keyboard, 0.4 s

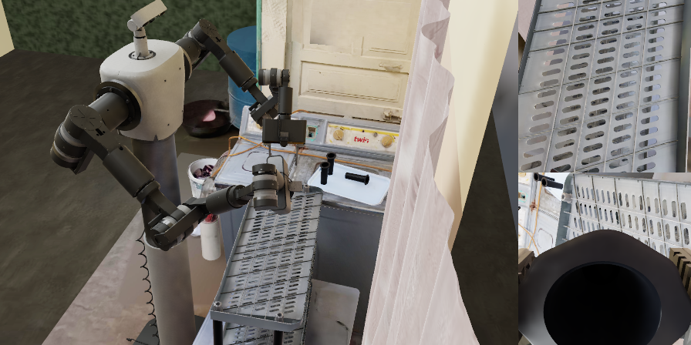R 78 910 1228, 23 72 65, 6 66 -75, 51. L 80 983 1501, -4 82 -57, -100 -1 5, 79. Camera 1715, 0 56 83, 100 0 0

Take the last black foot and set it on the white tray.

R> d2 f5 w18 i2 x40 L> d2 r3 w1 l1
